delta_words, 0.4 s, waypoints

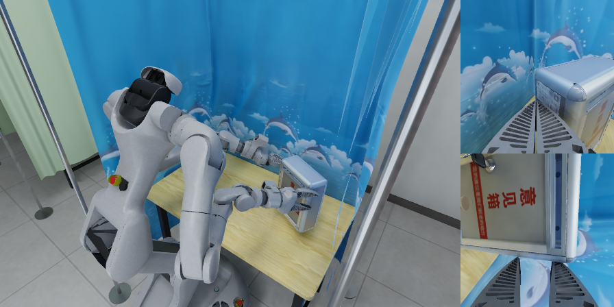R 334 801 827, 88 35 31, 33 -93 12, 61. L 282 798 1067, 93 34 -12, -13 1 -99, 0. Camera 1050, 0 56 83, 100 0 0

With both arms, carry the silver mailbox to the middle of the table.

R left 1 up 9 away 6 ccw 1 tipright 1 close 1 L right 2 up 7 near 12 tipnear 1 cw 1 tipright 1
